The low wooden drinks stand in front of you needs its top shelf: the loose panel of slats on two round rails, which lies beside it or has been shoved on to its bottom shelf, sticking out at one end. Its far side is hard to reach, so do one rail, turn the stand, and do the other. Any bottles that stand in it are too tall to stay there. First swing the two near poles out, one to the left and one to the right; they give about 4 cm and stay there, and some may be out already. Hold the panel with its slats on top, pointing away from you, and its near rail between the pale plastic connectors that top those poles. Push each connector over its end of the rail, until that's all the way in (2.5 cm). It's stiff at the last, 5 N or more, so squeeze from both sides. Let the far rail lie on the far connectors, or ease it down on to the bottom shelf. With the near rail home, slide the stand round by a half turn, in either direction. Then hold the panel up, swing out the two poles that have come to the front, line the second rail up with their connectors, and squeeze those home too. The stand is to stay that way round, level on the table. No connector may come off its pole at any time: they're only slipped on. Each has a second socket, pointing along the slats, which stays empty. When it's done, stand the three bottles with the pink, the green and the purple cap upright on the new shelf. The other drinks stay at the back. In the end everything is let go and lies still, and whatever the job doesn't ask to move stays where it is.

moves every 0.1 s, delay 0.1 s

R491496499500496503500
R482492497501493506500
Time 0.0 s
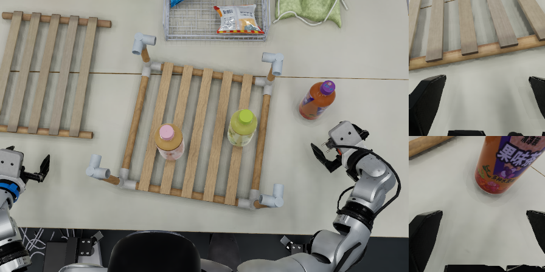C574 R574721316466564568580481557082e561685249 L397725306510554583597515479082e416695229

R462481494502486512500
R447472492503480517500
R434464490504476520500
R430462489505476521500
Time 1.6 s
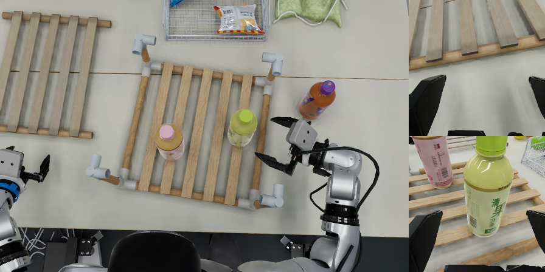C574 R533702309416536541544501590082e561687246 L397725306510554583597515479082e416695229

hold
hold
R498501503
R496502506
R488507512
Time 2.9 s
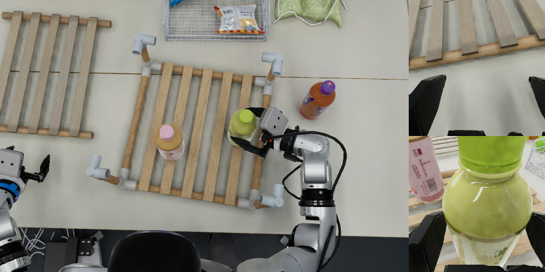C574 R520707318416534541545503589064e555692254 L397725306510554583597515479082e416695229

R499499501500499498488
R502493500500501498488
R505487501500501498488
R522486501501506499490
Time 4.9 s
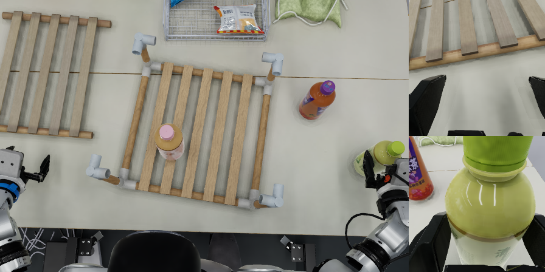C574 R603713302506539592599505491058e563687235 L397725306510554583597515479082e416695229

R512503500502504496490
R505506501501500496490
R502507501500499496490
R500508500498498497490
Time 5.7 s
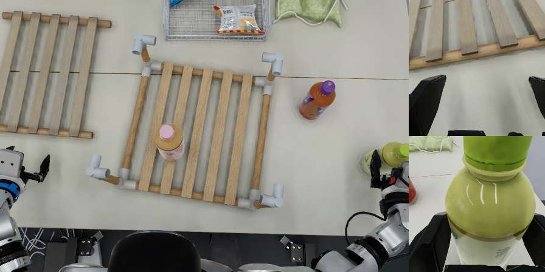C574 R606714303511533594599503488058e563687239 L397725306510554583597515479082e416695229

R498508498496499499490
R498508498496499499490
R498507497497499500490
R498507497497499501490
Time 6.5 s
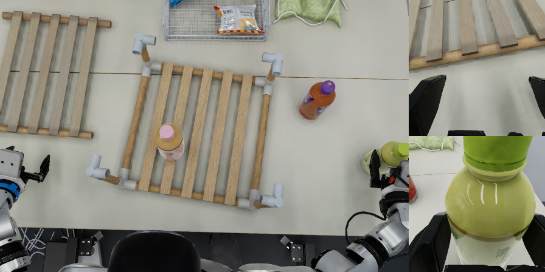C574 R606714303510534594599501489058e563687239 L397725306510554583597515479082e416695229

R500504498
R500503498
R500503498
R500503498
R500503498
R500503499
R500502499
R500503499
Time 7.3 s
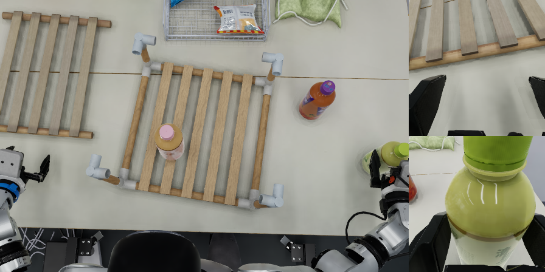C574 R606714303510534594599501490058e563687239 L397725306510554583597515479082e416695229

R499503499
R500503499
R500503499
R500502499499500500523
R500502499499500500523
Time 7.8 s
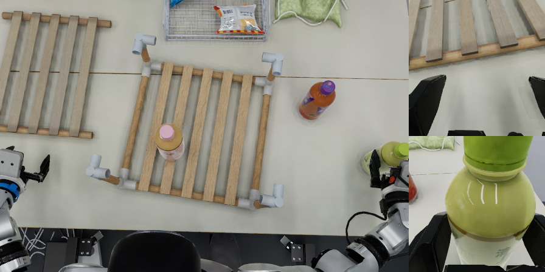C574 R606716302509538592599502489064e563687239 L397725306510554583597515479082e416695229

R500496502502500500516
R502481509507499497500
R502481500506499497500
R501480493505499497500
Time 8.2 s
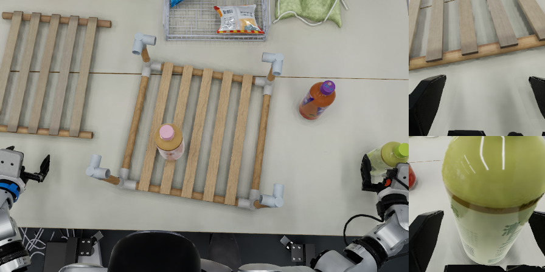C574 R605718300509540591599503489080e562687236 L397725306510554583597515479082e416695229

R498475479505499498500
R495471470506499500500
R482466470506496502500
R471462475507493504500
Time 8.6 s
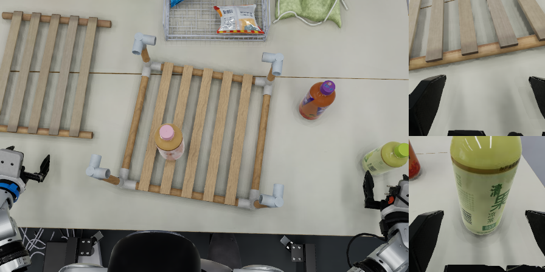C574 R604716289509542590599502489080e562687226 L397725306510554583597515479082e416695229

R451461488506488506500
R438460499506485506500
R428463509505483505500
R425464514505484503500
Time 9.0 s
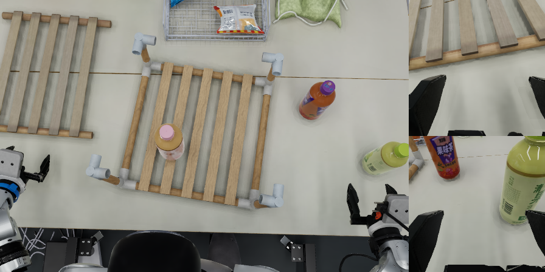C574 R587708284494541591599510502080e558685212 L397725306510554583597515479082e416695229

R425467518504485501500 L502500506500499499500
R425469519504486500500 L503500512499499498500
R426473520503486500500 L507500524498497496500
R426476520503486499500 L509501532496496495500
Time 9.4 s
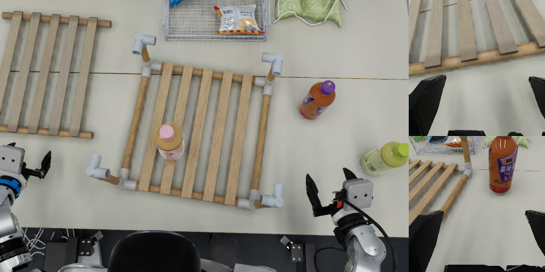C574 R562699290477540589597511520080e557685210 L399724309510554584597513479082e416696232

R424481520502486499500 L512502539495494494500
R423485518502487499500 L512504540494494494500
R423491516502487500500 L513505539494493493500
R422497513502487500500 L513508538494493493500
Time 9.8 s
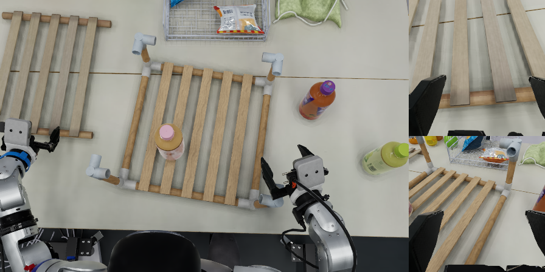C574 R534691300463536586593506537080e560689223 L404722326510555583599504486082e418695246

R424505509503488501500 L512508530495494494464
R424511505503488501500 L509507523496495496464
R433517499505489502500e479522526 L505505512497497499477
R441519496507490501500e478521513 L504503507
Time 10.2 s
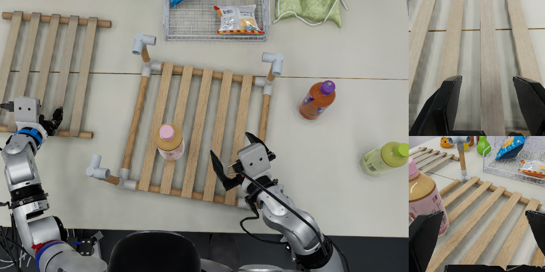C574 R511693303452533581587505549080e557694236 L407723335508557582600498492049e421694256

R452522490509492502500 L503501503
R458521488511493504500 L503499503
R468519487511495504500 L503497503
R474514488512495504500 L504497504
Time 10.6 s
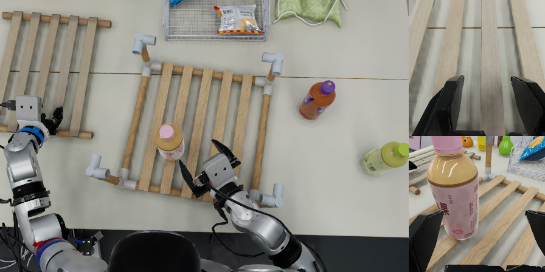C574 R495704301446528579583503556080e551700235 L407725335506558581600498493046e421694257

R483503492509496503500 L503498503
R490496496506498503500 L502499502
R494491499504499503500
R496491500503499503500
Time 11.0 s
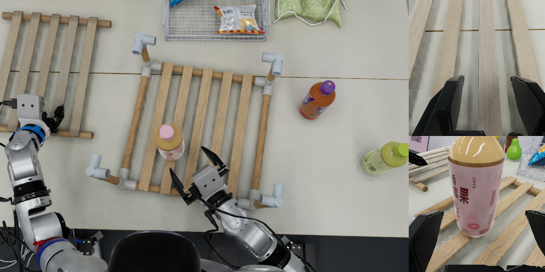C574 R491708298443522579581500558080e549702231 L408724336507558581600499493046e422694258

R497492501502499503500
R498492501502500503500
R498493501502500502500
R499494501
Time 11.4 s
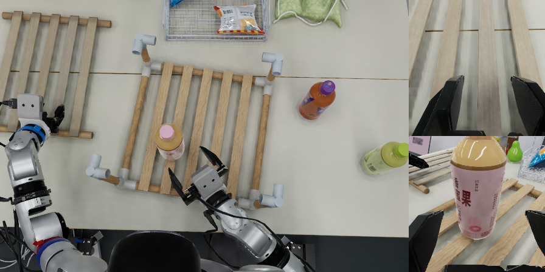C574 R490707298442520579581500559080e549702231 L408724336507558581600499492046e422694258

R499496500
R500498500
hold
hold
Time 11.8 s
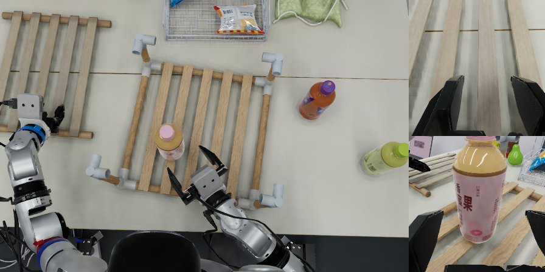C574 R490706298442519579581500559080e548702232 L408724336507558581600499492046e422694258

hold
R496501505 L500504500
R492502509 L500508500
R485507518 L500516499
R479512524 L500522499
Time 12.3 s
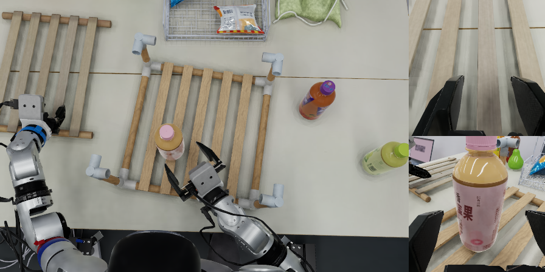C574 R488705301441517579581500559080e546703235 L408726336507558581600499493046e422694258

R478513526 L500521499
R481515523498500498500 L498518499
R488513515498500498500 L499510500
R492508510 L500506500
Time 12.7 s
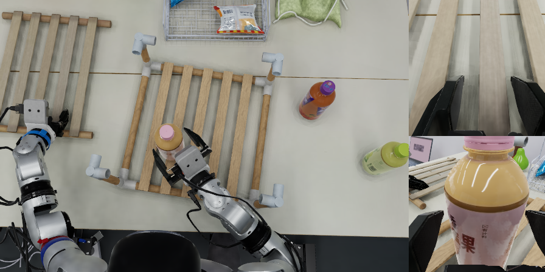C574 R481708310442518579581501559080e540706243 L408733336506558581600499493046e424695259

R496504505499500499466 L501503499500500500463
R498502502500500499466 L501502498500500500463
R499497500500500499478 L501501494500500500477
R500493500500500499489 L501500489500500500486
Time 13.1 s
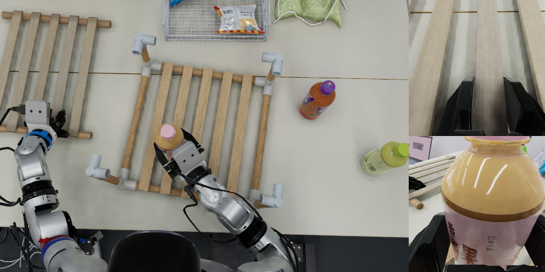C574 R479708311441518579580501559057e538706245 L408733335507558581600499492024e424696258

R507482501500505499490 L503499479499501499486
R514472503500510500491 L505499470499502499486
R531464506502518502491 L506499461
R543461507503523502490 L507498458500502499490
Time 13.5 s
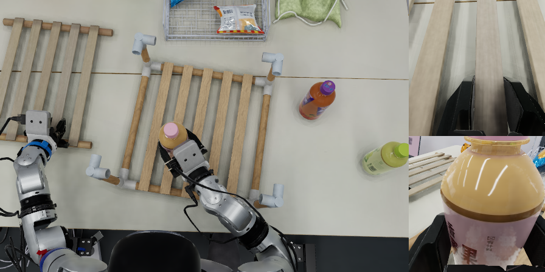C574 R484703311451522584586499550055e538706245 L409733326508558581599500490024e422699247

R559467508502524502490 L507498456
R565471508502521501490 L508498456500502498490
R569476508502517501490 L507497458500502498490
R570478508502514501490 L506497459500502499490
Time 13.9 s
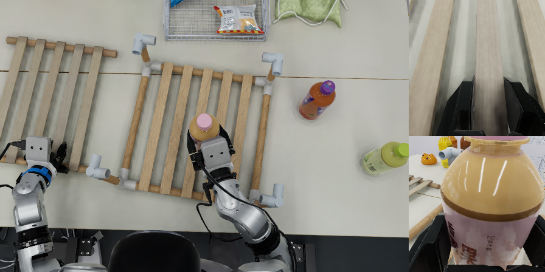C574 R506695313475521595597499525055e541706242 L411733311510558581599500487024e421701232

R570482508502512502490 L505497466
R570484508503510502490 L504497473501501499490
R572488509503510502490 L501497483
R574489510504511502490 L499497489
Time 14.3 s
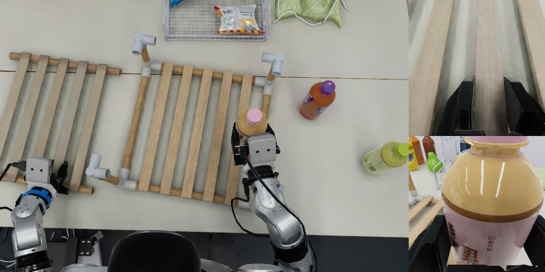C574 R528691315487521597599499513056e548703238 L413733301512559580599500486024e422700223

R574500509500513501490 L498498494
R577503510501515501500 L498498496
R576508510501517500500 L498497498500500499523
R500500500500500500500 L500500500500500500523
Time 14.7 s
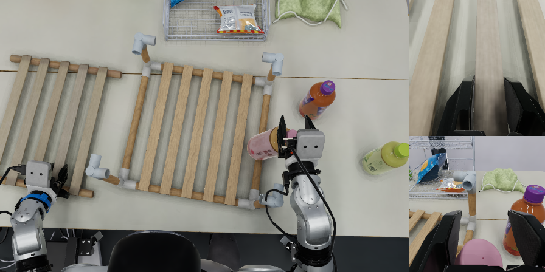C574 R554692318502519598600502498045e553699233 L413733300512558580599499485029e423700222

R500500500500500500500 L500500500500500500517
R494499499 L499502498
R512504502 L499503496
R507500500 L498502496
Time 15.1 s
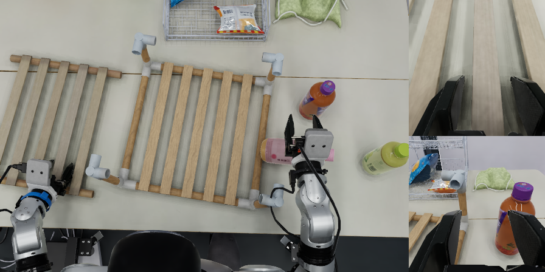C574 R553692318501519598600502499045e553699233 L414732301514557581599499484046e423700222

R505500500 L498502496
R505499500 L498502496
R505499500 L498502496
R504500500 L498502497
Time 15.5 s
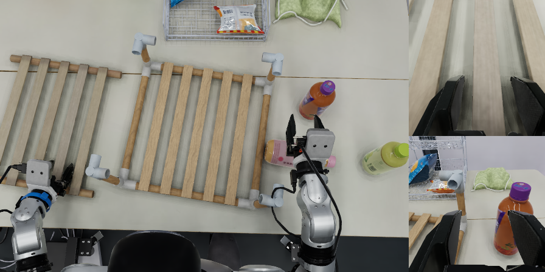C574 R554692318502519598600502498045e553699233 L414733300513558580599499484046e423700222

L498501498
L499500499
hold
hold
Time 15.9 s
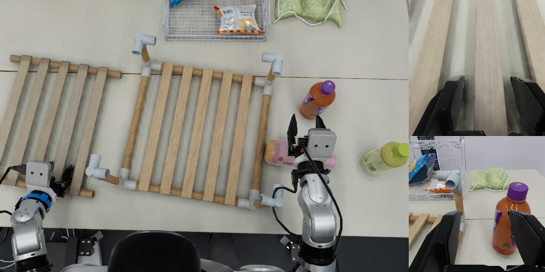C574 R554692318502519598600502498045e554698233 L413733300513558580599499485046e423700221

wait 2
R502503500499496497500
R503506499498493494500
R508514497494485487500
R510520495492478482500
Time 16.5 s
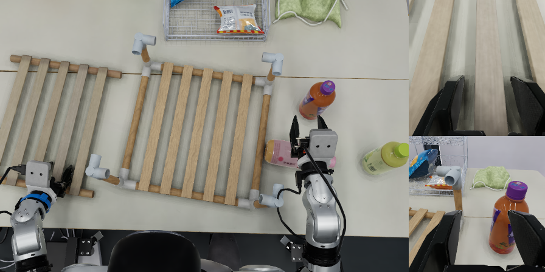C574 R555693317497521598600496504045e556696232 L413733300513558580599499485046e423700221

R514527492489471477535
R515529489487467476535
R516530485485465474522
R515531482483464474505
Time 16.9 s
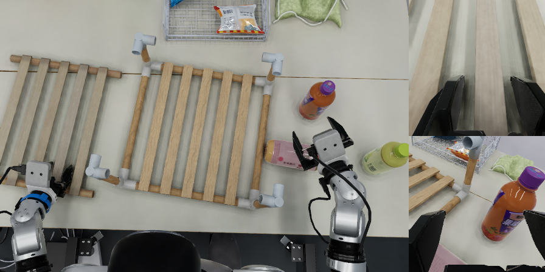C574 R560703314468542585584472546080e563685232 L413733300513558580599499485046e423700221

R513530479482464475500
R513532476480464475500
R512532473479466477500
R511531472478468479500
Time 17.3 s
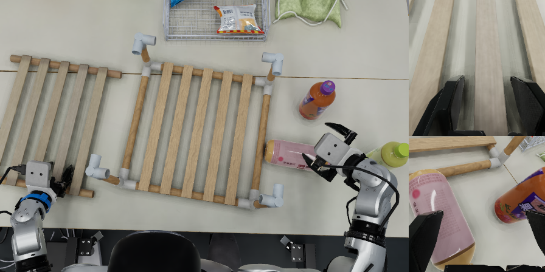C574 R563711308453569555545466582080e566679240 L413733300513558580599499485046e423700221

R509526476482476485500
R507520481486484489500
R503513488492492495500
R501506495496497498500
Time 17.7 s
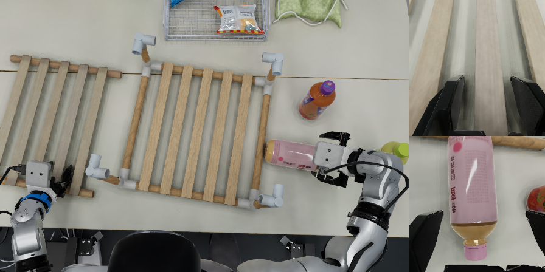C574 R566717302454583531521476595080e565677247 L413733300513558580599499485046e423700221

hold
hold
R499499502
R499499502
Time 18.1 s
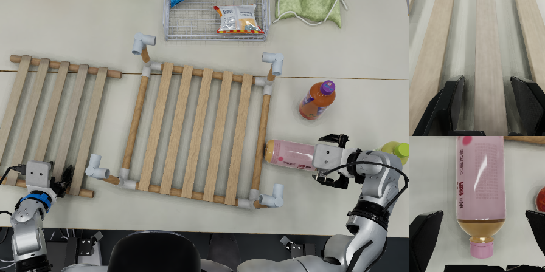C574 R566719301455585528518478596080e565677248 L413733300513558580599499485046e423700221

R499499501
hold
R499499501
hold
R496503502
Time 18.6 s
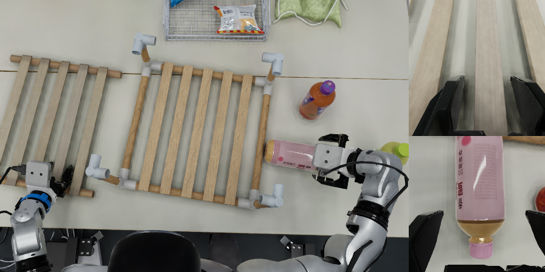C574 R566718301455585528519478596080e565677248 L413733300513558580599499485046e423700221

R494507503499500501500
R488515505497500501500
R485522506495500501500
R486525505495500499500
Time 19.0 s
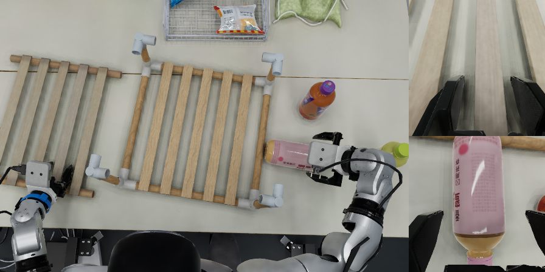C574 R562721303452583528519479596080e564679250 L413733300513558580599499485046e423700221

R487525505495500499500
R491520504497500498500
R494517503
R499510500e499497504
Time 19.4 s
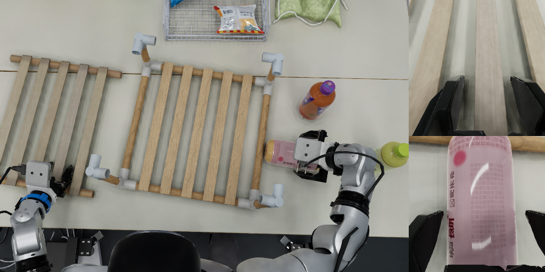C574 R557728305451584524519483597080e561682253 L413733300513558580599499485046e423700221

R499506500e500496503
R500501500500500500465
R499501501500500501465
R500499501500500500478
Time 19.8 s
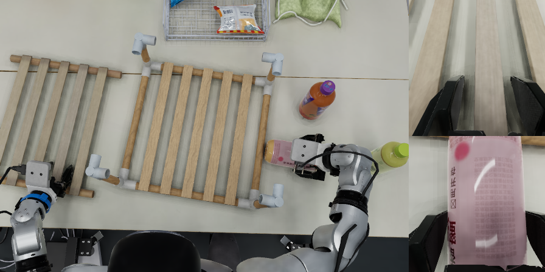C574 R557731305453585523519484597058e561682253 L413733300513558580599499485046e423700221

R500499501500500500489
R500499501500500500490
R500500501500500500491
R500500501500500500491
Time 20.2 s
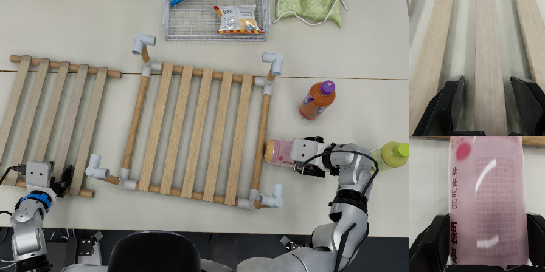C574 R557731305453585523519484597056e561682254 L413733300513558580599499485046e423700221

R500499500
R500497500
R502491500
R504484500
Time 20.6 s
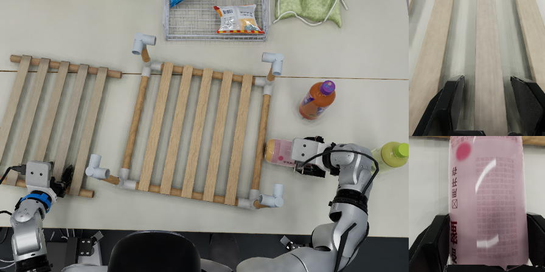C574 R557731305453585522519485597056e561681254 L413733300513558580599499485046e423700221

R509477502502499497490
R510473504503499495490
R514475509505496487490
R516477514507494481490
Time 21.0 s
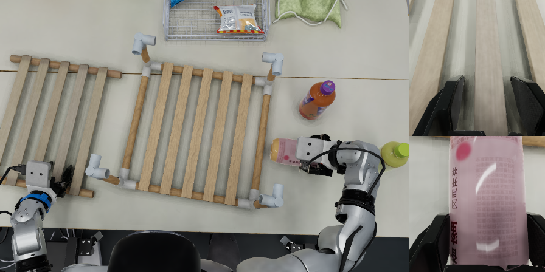C574 R560723305458588522516483597056e563677253 L413733300513558580599499485046e423700221

R521482517508490473490e504479504
R524486516508489469490e503480504
R526489515507488468490
R524492514507487469490
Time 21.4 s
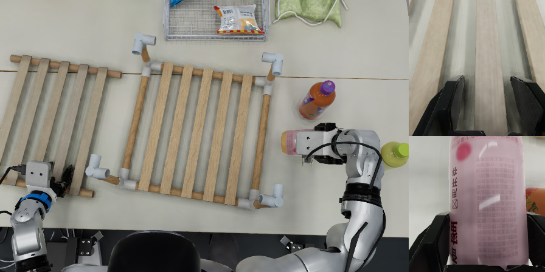C574 R566718310485595526495472596056e565671254 L413733300513558580599499485046e423700221

R527489515508487468490
R528487515509486467490
R527487515509485468490 L500500501
R527487515510485468490
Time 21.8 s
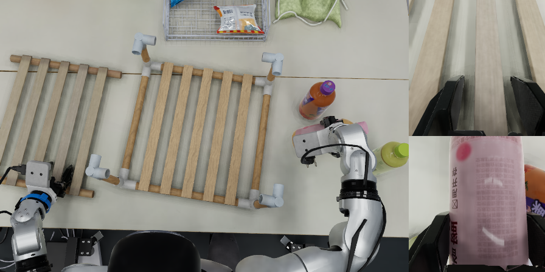C574 R574716314513593534467472590056e565669254 L413733300513558580599499485046e423700221

R527487514510486468490 L500495503
R526487514511486468490 L500491506
R524488511510488469490 L502484516
R523487511511489470490 L502480524
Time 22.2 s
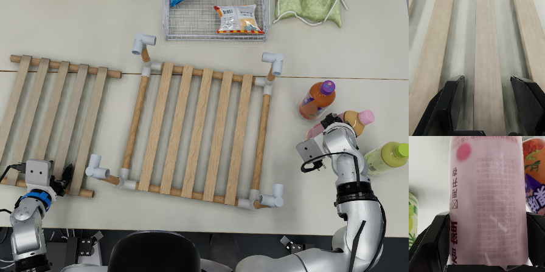C574 R580714318536581546443480580056e566668252 L414731302513558580599499485046e422700225

R520486510511490472490 L503484535501500500500
R519485509510491474490 L504492541501499499500
R516485508510493476490 L505499548
R514485507509494478490 L504503549499499500500
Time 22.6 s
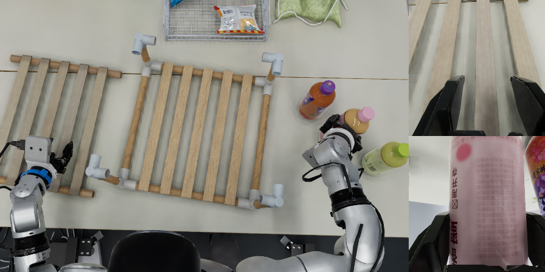C574 R584714319549568555431491572056e566669250 L416725315514554583599498485046e421700235

R512489506508496483490 L503505550499499501500
R508494506507497487490 L502505550500499501500
R507500505506499492490 L502505543
R507502504505500494490 L503506534
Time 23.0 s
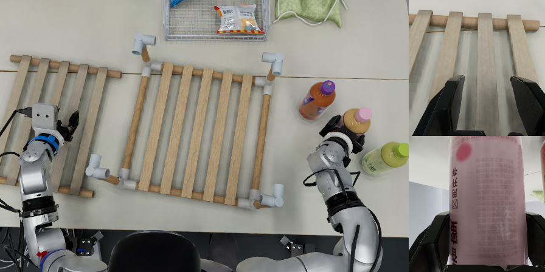C574 R586715319555557561426499567055e566671250 L418724334513553584599497486046e423699252

R507501504505501495490 L502506520
R507501504504500496490 L502504510499500501500
R506500504504500497490 L502501504
R505502501502500497490 L503497505
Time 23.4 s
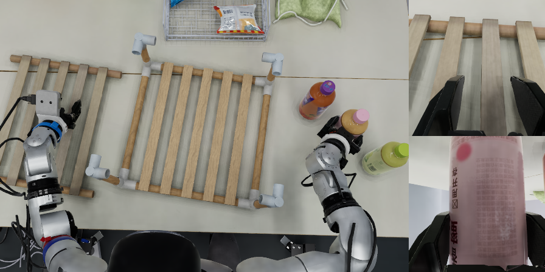C574 R586717320556554563426499567055e565674250 L418726340512554583599497488046e425696259

R504503500501500497490 L503495504
R503503499 L503495504
R503503499 L504495504
R503503499 L502496503
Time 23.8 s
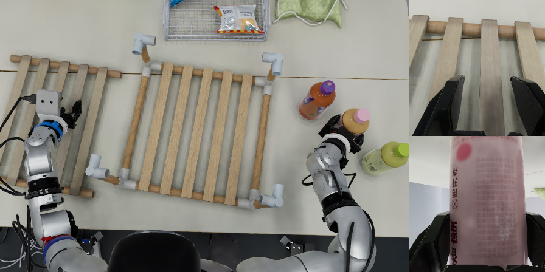C574 R587717321557552564426498567055e565674250 L418726340512554583599497487046e425696259

R502503498 L501498502
R502503498 L501498501
R502503498
R502503498
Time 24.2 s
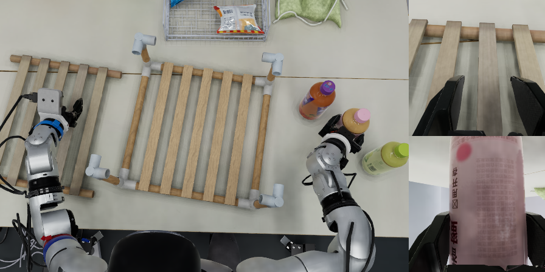C574 R587717321557551564426499567055e565674250 L419725341513554583599498487046e426696260

R502503498
R501502498
R500502498
R500502499
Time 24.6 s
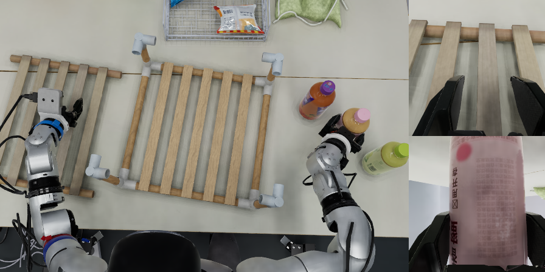C574 R587717321557551565425499567055e565675250 L419725341513554583599498486046e426696260

R500502499
R500502499
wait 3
R500501499500501500526 L500504501
R500500500500500500526 L500508502501501500500
R500497502501500500518 L500516504
